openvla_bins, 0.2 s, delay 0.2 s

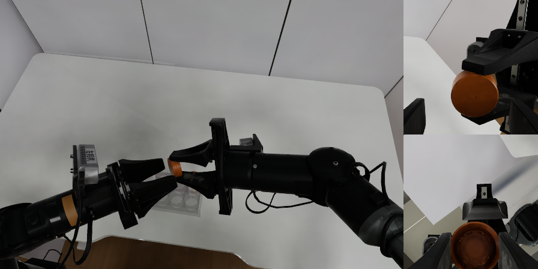R -35 52 472, -95 -3 31, 11 91 41, 33. L -65 64 474, 90 -32 28, 39 34 -86, 59. Camera 749, 0 -50 -87

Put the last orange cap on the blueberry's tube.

128 128 128 128 128 128 69 129 128 130 128 128 128 153
